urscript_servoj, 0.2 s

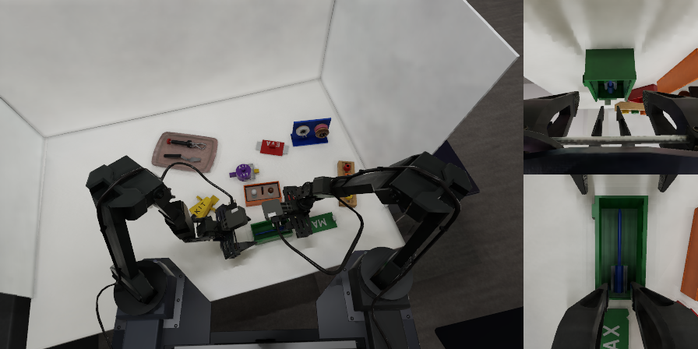R joints 38 8 53 42 25 -101, 180 -76 63, -7 33 -94, 98 19 0, 20. L joints -39 18 69 40 -47 -2, 160 35 64, 15 -74 -65, 98 18 2, 67. Camera -118 6 942, 47 -2 -88, -5 -100 -1
servoj([0.6573, 0.1473, 0.9265, 0.7298, 0.4407, -1.7584]) # right
rq_move(180) # right
servoj([-0.6868, 0.3133, 1.2019, 0.7020, -0.8246, -0.0302]) # left
rq_move(1) # left

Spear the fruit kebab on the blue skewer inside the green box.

servoj([0.6586, 0.1510, 0.9218, 0.7346, 0.4390, -1.7578]) # right
rq_move(179) # right
rq_move(0) # left
